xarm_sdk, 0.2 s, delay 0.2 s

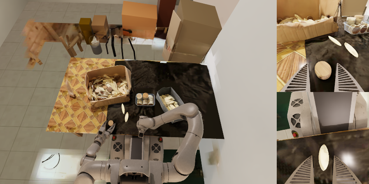R 343 -51 16, 16 -3 -99, 16 99 0, 55. L 369 245 20, 82 -23 -53, -27 -96 0, 74. Camera 12 -12 1352, 46 1 -89, 3 -100 1
right.set_servo_cartesian([342.8, -50.7, 16.4, -179.9, 9.1, 170.6])
right.set_gripper_position(393)
left.set_servo_cartesian([368.6, 245.4, 20.1, 179.8, -57.8, -15.2])
left.set_gripper_position(527)

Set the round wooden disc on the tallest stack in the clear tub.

right.set_servo_cartesian([342.9, -50.7, 21.3, -180.0, 9.2, 170.6])
left.set_servo_cartesian([368.6, 245.6, 19.8, 179.6, -57.9, -15.1])
